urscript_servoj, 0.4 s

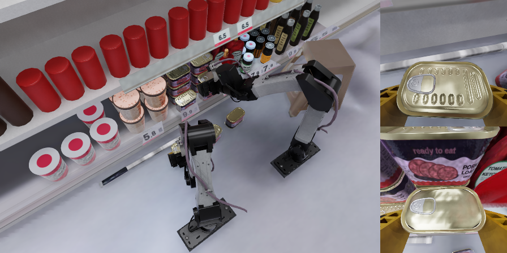R joints 21 97 53 10 21 12, 449 -117 222, 85 -4 -53, -4 -100 1, 93. L joints -23 129 16 77 -8 -6, 319 120 30, 79 -18 -58, -23 -97 -1, 93. Camera -108 379 1060, 43 -30 -86, -57 -82 0
servoj([0.3750, 1.6882, 0.9225, 0.1710, 0.3581, 0.2168]) # right
rq_move(2) # right
servoj([-0.4081, 2.2576, 0.2753, 1.3425, -0.1472, -0.1093]) # left
rq_move(4) # left

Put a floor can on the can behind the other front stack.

servoj([0.4037, 1.6726, 0.8256, 0.1752, 0.3620, 0.2258]) # right
rq_move(0) # right
servoj([-0.4185, 2.0618, 0.2721, 1.1742, -0.1558, -0.1142]) # left
rq_move(68) # left
